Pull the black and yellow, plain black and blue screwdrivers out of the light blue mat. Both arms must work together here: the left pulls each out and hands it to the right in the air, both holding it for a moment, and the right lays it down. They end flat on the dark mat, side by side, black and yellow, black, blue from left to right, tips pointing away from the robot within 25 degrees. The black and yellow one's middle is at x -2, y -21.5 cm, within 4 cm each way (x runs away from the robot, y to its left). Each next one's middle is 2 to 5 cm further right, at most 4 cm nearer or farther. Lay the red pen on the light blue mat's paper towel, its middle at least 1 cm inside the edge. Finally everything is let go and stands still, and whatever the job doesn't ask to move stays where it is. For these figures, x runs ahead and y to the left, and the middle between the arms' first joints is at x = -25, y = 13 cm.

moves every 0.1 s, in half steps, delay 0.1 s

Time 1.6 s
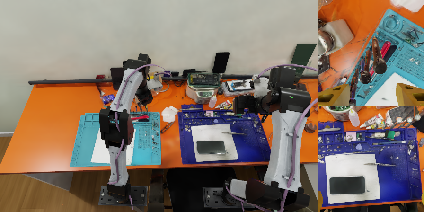C558 R581658339500587549600500501094 L474694377500599514552511415045

L504520497494504503500
L503516494494504503500
L503516492492504501500
L505516491492504501500
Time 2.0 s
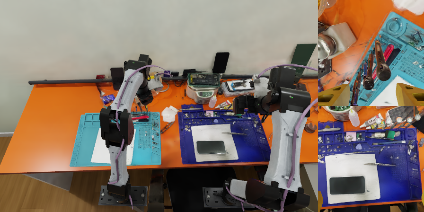C558 R581658339500587549600500501094 L475695378500599515551513415045

L505516489492504501500
L503514490492504501500
L503508490494502501500
L501504494
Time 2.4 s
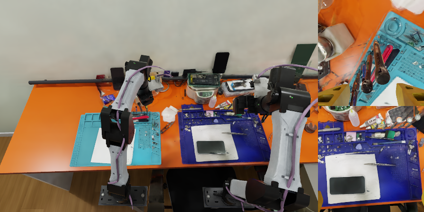C558 R581658339500587549600500501094 L475697377500599513550511414045

L501500494
L499500496
L499500496
hold
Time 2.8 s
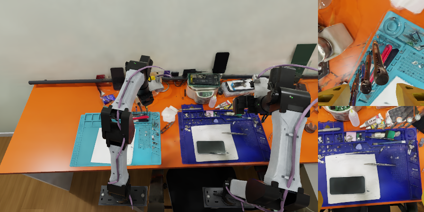C558 R581658339500587549600500501094 L475697377500599512550511414045

hold
hold
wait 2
L500516498
L499530496
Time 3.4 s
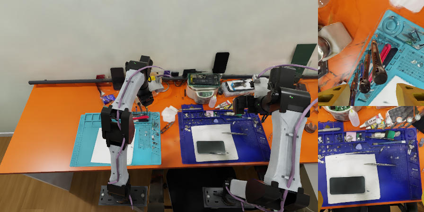C558 R581658339500587549600500501094 L475697377499599511550510414045

L500540498
L503532510506500497500
L505512520512500496500
L505504520512500496500
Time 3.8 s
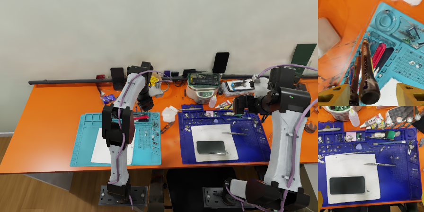C558 R581658339500587549600500501094 L475706375499600507550507414045

L504496516510500497500
L504492512508500497500
L503490510508500497500
L503490508508500497500
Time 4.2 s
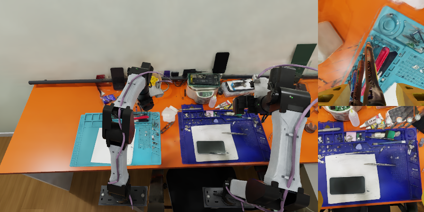C558 R581658339500587549600500501094 L475706376499600508550508414045

L501490508508500497500
L501490506506500499500
L501488506506500499500
L501488504
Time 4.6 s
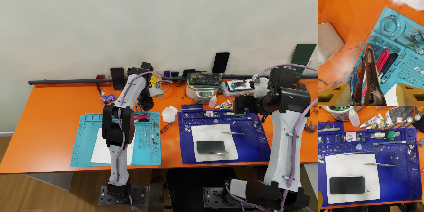C558 R581658339500587549600500501094 L475707376499600509550508414045

L501488504
L500488502
L500488500
L500490500
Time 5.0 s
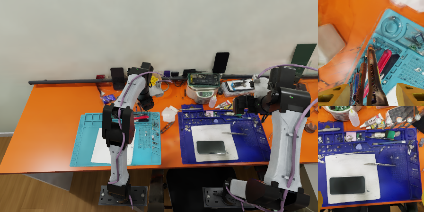C558 R581658339500587549600500501094 L475706377500599510550509414045

L500494500
hold
hold
hold
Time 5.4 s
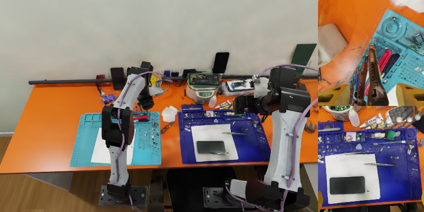C558 R581658339500587549600500501094 L475705377500599511550510414045

L498502500500500500460
L498502500502500500460
L498502500502500500476
L498502500500500500485
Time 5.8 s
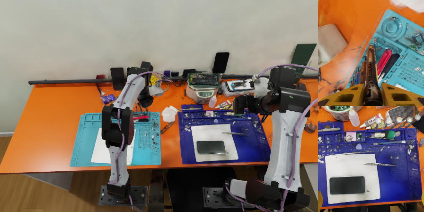C558 R581658339500587549600500501094 L475705376500599512550510414016

L498502500500500500485
L498502500500500500485
L498492500
L498482498
R482516504489508510494 L497464496
R465530511480518519494 L497446496
R449544513471526526490 L499432492
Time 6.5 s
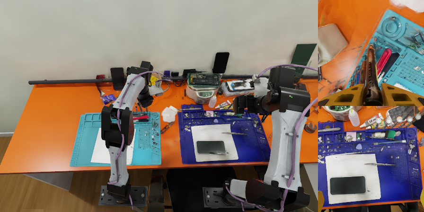C558 R579660340498588547600503499089 L475702377500599512550511414016

R443546510468532529493 L499426490
R444540504468536531491 L518436469505498489490
R446538501466538531494 L540446452511494476490
R443538500466538531491 L568474434519492461490
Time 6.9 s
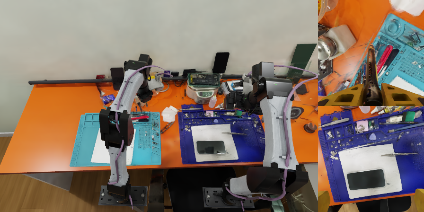C558 R571667344491594532598515484077 L476693374503599516550512414016

R437540501464538533493 L591488439529488450490
R435538499464536535490 L603502456538484440490
R436538501464536535494 L610504475544482435490
R434536501464536535491 L613500486547480433490
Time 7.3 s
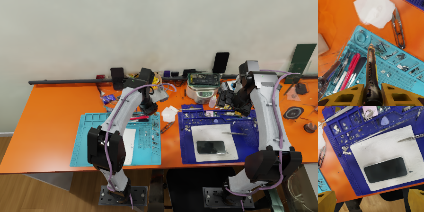C558 R562674348481596519590525465066 L487695357522594527556510418016

R432536501464536535494 L616492490549480431490
R430536502462536535490 L616482492551480428490
R430536502462534535493 L614476492551480428490
R428542504462534535491 L614470492550480426490
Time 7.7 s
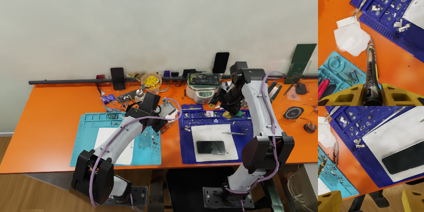C558 R554680351468595508579531446054 L502701347544578545564508423016

R426546504462534535494 L612466491552478426490
R427554500468528531494 L611460501549476431490
R433560495473522524500 L611452511546474435490
R442558492482514517500 L601444531537476448490
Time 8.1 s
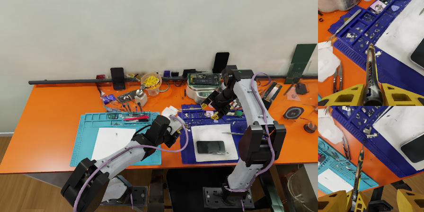C558 R545688353456590499566532432046 L519706339560556557567504426016

R451554495489508512500 L588452540527478460490
R457550496493506507500 L561458544518482471490
R461548495495504505500 L546460540515484478490
R467540494497502505492 L533456534514488482490
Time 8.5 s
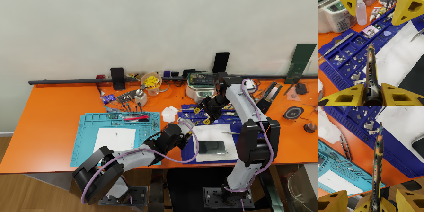C558 R539697353453588498563531429046 L529706341561546564572502430016

R473534494496502503492 L524460527512492484490
R481520495496502503495 L517468522508494487490
R485510494 L513474520507494489490
R491504491494500503500 L513476518507494491490
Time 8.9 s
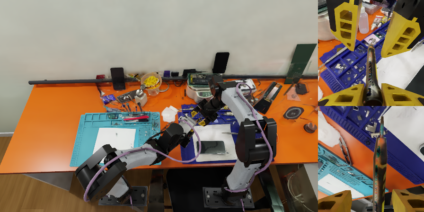C558 R537701353453588499562533429038 L530704342562543566573502431016

R492504487492500503500 L513476518507494491490
R492504485492500501500 L512480516505496491490
R492504485492500501500 L509486509503498494490
R494504485492500501500 L505494503
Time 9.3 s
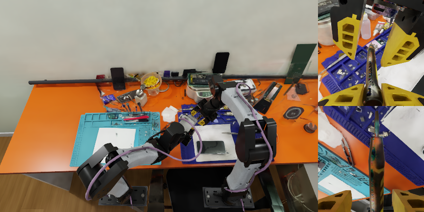C558 R536701354453588500562533429038 L532701344561539569574501433016

R496502486492500501500
R498502488494500501500
R499502492
R499502494
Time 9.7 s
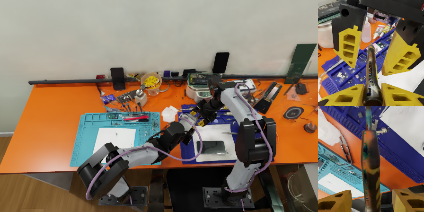C558 R536701352452588498562532428038 L532701345562538569575500433016

hold
hold
hold
hold
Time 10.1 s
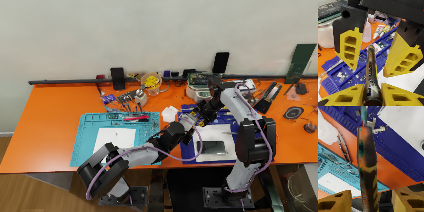C558 R536701352452588497562531428038 L532701345562538569575500433016

hold
R500500502500500500462
R500498502500500500462
R500498502500500500484
R500496502500500500490
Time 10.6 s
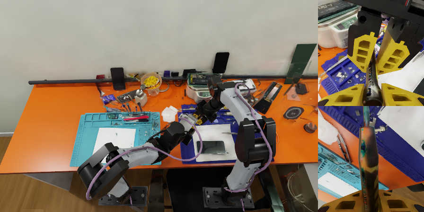C558 R536701352452588497562531428011 L532701344562538569574500433016

R500496502500500500490
R500496502500500500490
R500496502
R501496504
R501494504
R501496504
R501496504
R500496502
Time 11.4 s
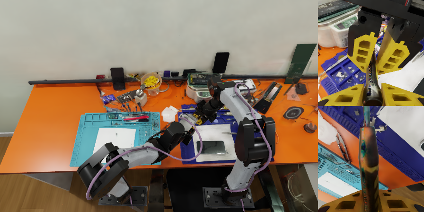C558 R536701352452588496562531428010 L532701344562538569575499433016

R500496502 L500500500500500502529
R500496502 L500500500500500502529
R500496502 L498502500500500502523
L498500500
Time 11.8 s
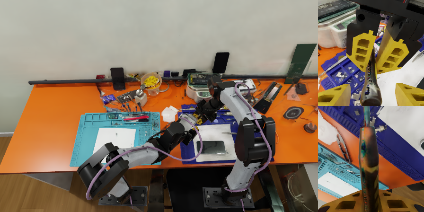C558 R536701352452588496562530427010 L532701344562538569574500433044

hold
hold
R507504509 L486492488
R512508514 L474482473
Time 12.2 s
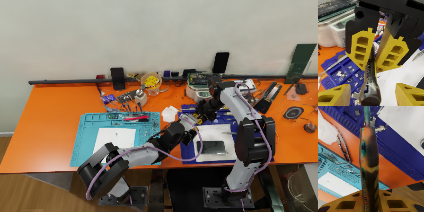C558 R536701352452588496562530427010 L532702344561539568574501433044

R554520495507484491490 L436474478493502509500
R595532471512466482490 L403474487483506521500
R630542446514452472490 L382494520471510538500
R644544428515442466490 L376512541458516550500
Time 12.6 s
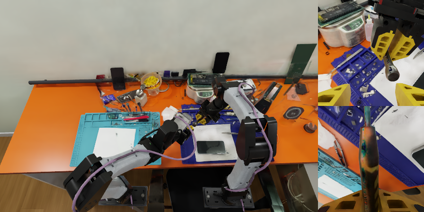C558 R546705350456590495568530433010 L519693345558543569575503434044

R643534424521434463490 L385524544451524557500
R644530428523430463490 L388538534444530560500
R645534428521430463490 L388548523440534561500
R647536435521428463490 L385548518437534559500
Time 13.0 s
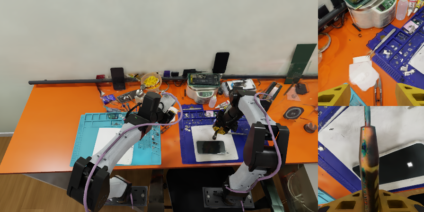C558 R566710338470595493586524455010 L500690361545569557572511431044

R647540437523428461490 L383538516439532555500
R645540442523428461490 L381530514439530555500
R623550455519434465490 L379526515439530553500
R605560469518442467490 L375526515439526555500
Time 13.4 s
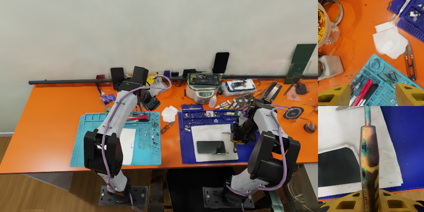C558 R587717326485599496597514481010 L482689374528589535561512421044

R569570487513456476490 L389546503444522548500
R544572498509468481490 L406566489449518541500
R527558508508480485490 L441578468457514528500
R521550509505488489490 L467576468470508516500
